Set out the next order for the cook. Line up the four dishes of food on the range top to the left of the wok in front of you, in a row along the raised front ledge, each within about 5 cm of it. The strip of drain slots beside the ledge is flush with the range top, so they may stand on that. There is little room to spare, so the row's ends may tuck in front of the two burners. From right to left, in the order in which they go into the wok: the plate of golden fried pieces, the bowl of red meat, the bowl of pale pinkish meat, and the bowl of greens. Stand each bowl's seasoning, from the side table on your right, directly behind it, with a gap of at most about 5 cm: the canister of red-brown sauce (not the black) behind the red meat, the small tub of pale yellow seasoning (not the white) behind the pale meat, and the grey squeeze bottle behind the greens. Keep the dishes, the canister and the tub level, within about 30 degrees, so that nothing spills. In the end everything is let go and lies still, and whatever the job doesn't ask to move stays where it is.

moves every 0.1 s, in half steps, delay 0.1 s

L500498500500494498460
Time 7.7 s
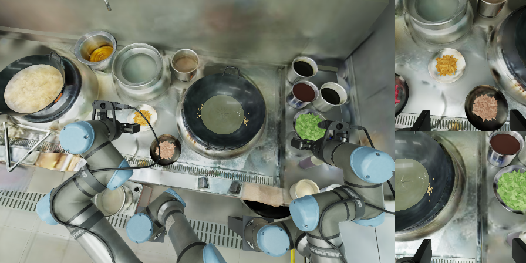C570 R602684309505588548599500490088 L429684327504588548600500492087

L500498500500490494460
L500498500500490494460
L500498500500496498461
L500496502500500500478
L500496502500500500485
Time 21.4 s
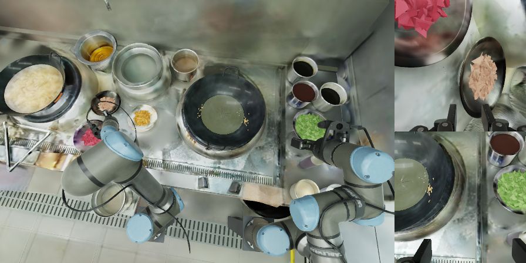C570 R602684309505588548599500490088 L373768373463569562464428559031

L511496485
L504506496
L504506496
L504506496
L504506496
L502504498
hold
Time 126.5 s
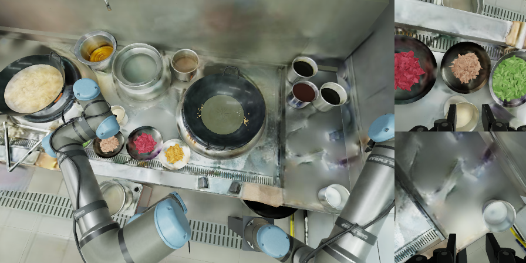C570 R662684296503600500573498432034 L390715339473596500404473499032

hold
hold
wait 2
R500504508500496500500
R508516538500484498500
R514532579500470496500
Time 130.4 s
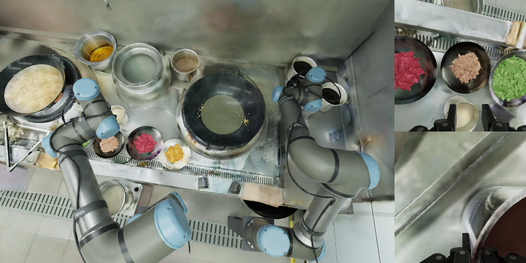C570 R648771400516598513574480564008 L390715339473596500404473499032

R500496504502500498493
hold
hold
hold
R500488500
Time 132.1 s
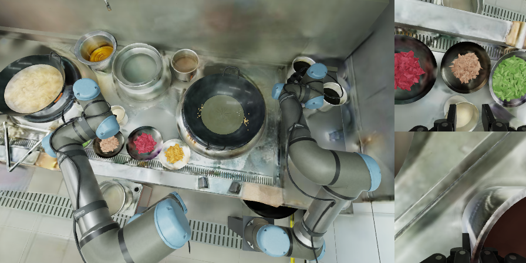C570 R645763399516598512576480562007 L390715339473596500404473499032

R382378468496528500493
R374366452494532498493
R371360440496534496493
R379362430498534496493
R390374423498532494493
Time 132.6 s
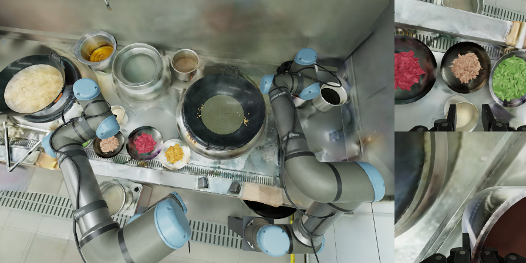C570 R619735389519598504588481543007 L390715339473596500404473499032

R410390426498528494493
R433416439498522494493
R462446460500514496493
R483476483500506498493
R498494496
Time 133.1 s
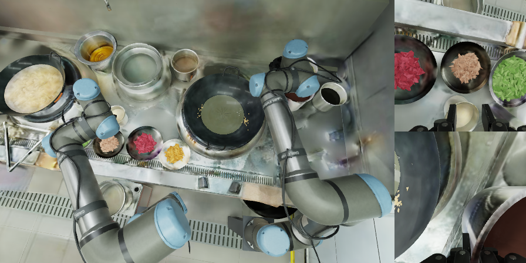C570 R602716376523597500594478527007 L390715339473596500404473499032

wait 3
R494502502500498500493
R476500507500488502493
R449498514498476504493
R419496522498460506493
R393492527498450506493
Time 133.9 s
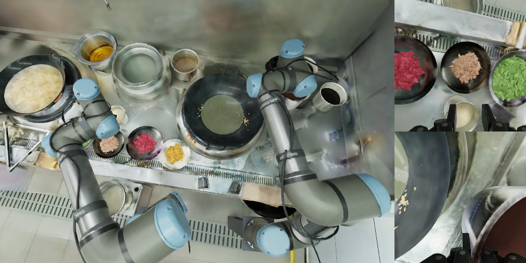C570 R597715377522598501591479536007 L390715339473596500404473499032

R369492528498438506493
R349488525498430506493
R331488522498422506493
R318486515500416506493
R308486507500412506493
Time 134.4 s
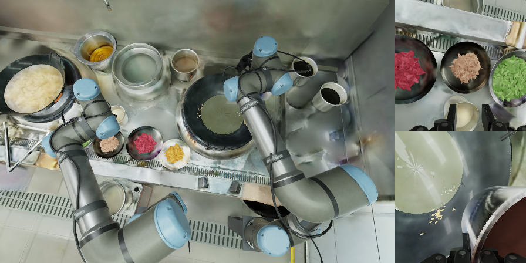C570 R565712383514598510562483577007 L390715339473596500404473499032

R304484495500410506493
R301480487500410506493
R303482475502410506493
R308482467504412504493
R320482458504416504493
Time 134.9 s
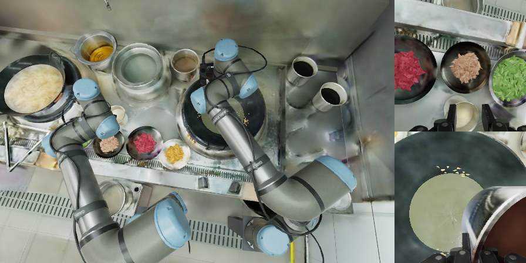C570 R517708380499599516491484598007 L390715339473596500404473499032

R334482454504424504493
R352484453504430504493
R372486454506440502493
R396488461506450502493
R422490468504464502493
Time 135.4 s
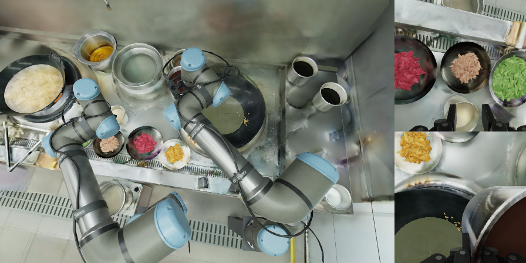C570 R485705369489598517444480580007 L390715339473596500404473499032

R451494480502478502493
R476496491500490502493
R492500498
hold
hold
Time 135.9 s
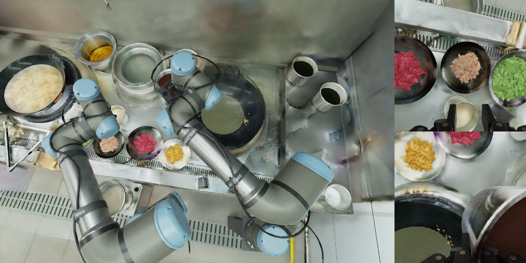C570 R479704367487598516436479574007 L390715339473596500404473499032

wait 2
R496504502500498500493
R486514511500492498493
R473532521500482498493
R458550534498470498493
R448568541498462498493
R440584549498456496493
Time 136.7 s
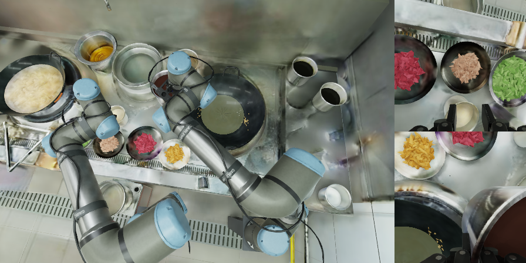C570 R474711371486598514427480565007 L390715339473596500404473499032

R434598551498450496493
R431612555498444498493
R431624555498442500493
R435636555498440500493
R438642551498440500493
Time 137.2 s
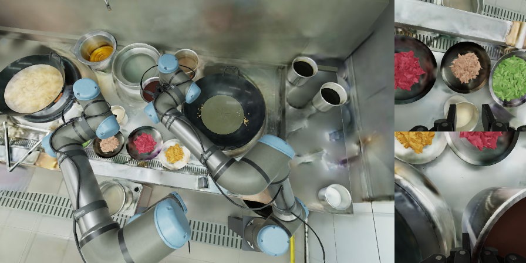C570 R459735383483598506407482531007 L390715339473596500404473499032

R444644547498440502493
R450642540498442504493
R456636534500446504493
R463628528500450504493
R471614521500458504493
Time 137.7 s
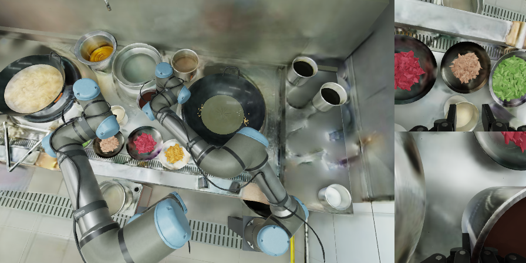C570 R448766392481598497403481487007 L390715339473596500404473499032

R479594517500464504493
R484572511500474502493
R490544506500484502493
R494520502500494502493
hold
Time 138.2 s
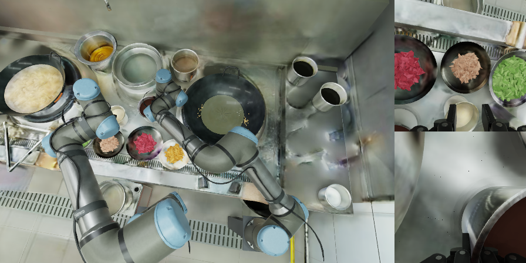C570 R444784395480598493408479466007 L390715339473596500404473499032

hold
R498494498
R498494498
R500496498
hold
hold
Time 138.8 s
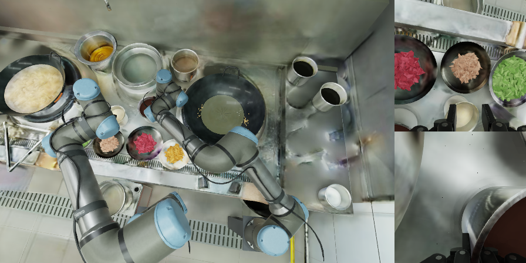C570 R444784395480598493409479465007 L390715339473596500404473499032

hold
R498498500500500500525
R498496500500500500525
R500498500500500500525
R502504500498500498515
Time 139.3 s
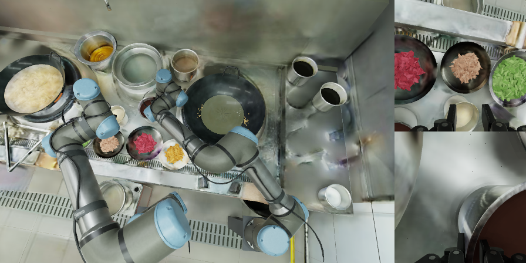C570 R443783395479598493409478465024 L390715339473596500404473499032

R504508498
R504510500
R506512498
R502504502
hold
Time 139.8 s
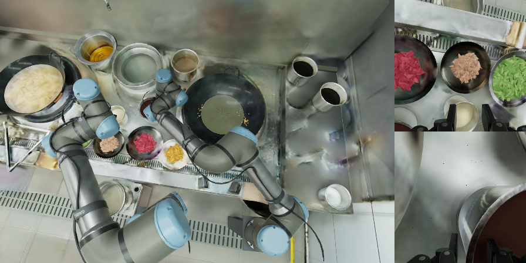C570 R443783395480598493409479465032 L390715339473596500404473499032

hold
R504480504
R511426512
R521358517
R533310518
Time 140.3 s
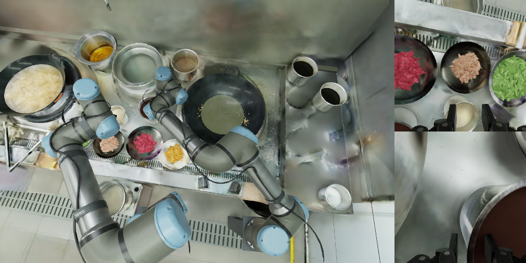C570 R445777396481598492408479466032 L390715339473596500404473499032

R539314510
R532364502
R516430499
R504478500
R498494500
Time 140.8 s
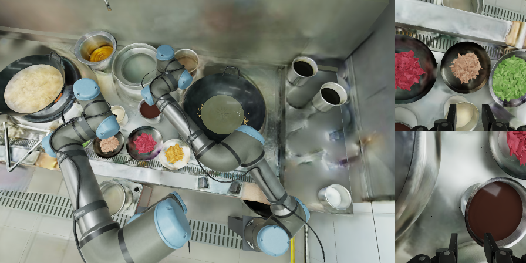C570 R451748398480598492408479466032 L390715339473596500404473499032

hold
hold
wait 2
R515446481
R546350448
R563308429
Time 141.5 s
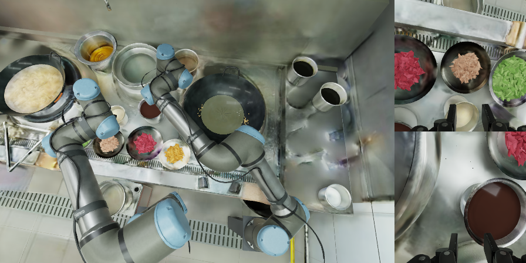C570 R452743396480598492409479466032 L390715339473596500404473499032

R544366452
R515458483
hold
hold
hold
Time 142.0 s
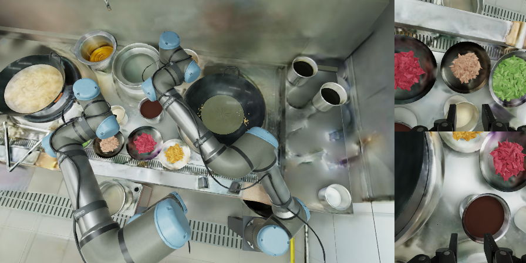C570 R459722389480598492409479466032 L390715339473596500404473499032

hold
hold
hold
hold
hold
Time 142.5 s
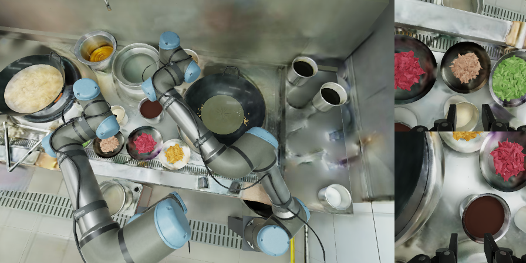C570 R459722389480598492409479466032 L390715339473596500404473499032

hold
hold
hold
hold
hold
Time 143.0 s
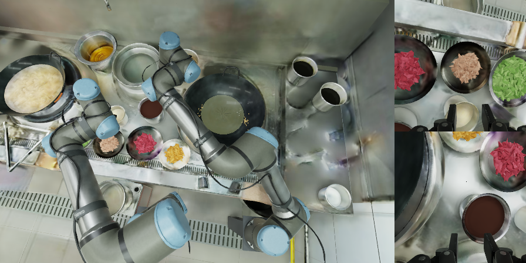C570 R459722389480598492409479466032 L390715339473596500404473499032

done
